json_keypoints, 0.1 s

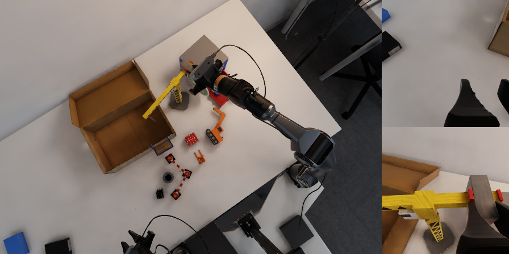R 540 -125 275, 79 22 -57, 27 -96 0, 22. L 189 373 208, 72 32 -62, 40 -92 -2, 36. Camera 270 65 1088, 13 -9 -99, -56 -83 0
{"right": {"points": [445.0, -151.2, 343.2, 534.7, -104.8, 275.0, 545.9, -145.3, 275.1]}, "left": {"points": [102.6, 334.5, 282.0, 199.7, 347.7, 207.5, 177.6, 398.6, 208.4]}}

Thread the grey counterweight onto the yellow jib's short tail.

{"right": {"points": [446.4, -155.3, 340.6, 538.7, -118.6, 272.5, 544.0, -137.9, 272.3]}, "left": {"points": [102.5, 334.5, 282.2, 199.8, 347.7, 207.8, 177.6, 398.9, 208.7]}}
